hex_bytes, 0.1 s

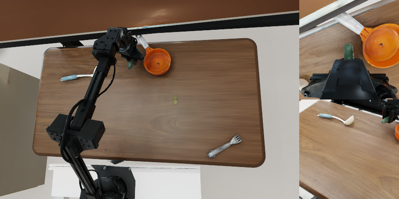R -181 654 269, 1 100 -2, 92 -1 -39, 17. Camera 711, -18 96 20, 98 19 0

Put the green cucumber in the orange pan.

82688B7F6804808738FFF
